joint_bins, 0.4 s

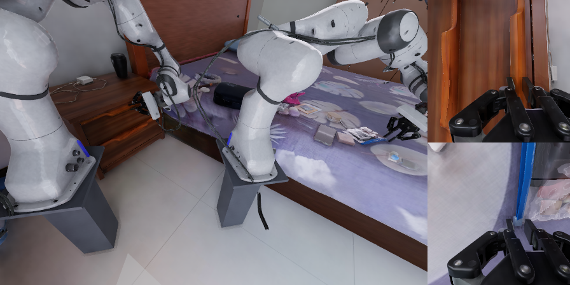R joints -75 68 -33 -57 47 114 -29, 0 -1082 380, 20 -1 -98, 97 11 20, 25. L joints -19 57 -23 -107 76 90 -67, 467 169 311, 28 87 -39, 31 31 90, 21. Camera -445 -26 814, 73 -24 -64, -22 -97 11

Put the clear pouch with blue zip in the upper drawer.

127 129 129 129 128 129 128 72 128 128 128 128 128 128 128 0
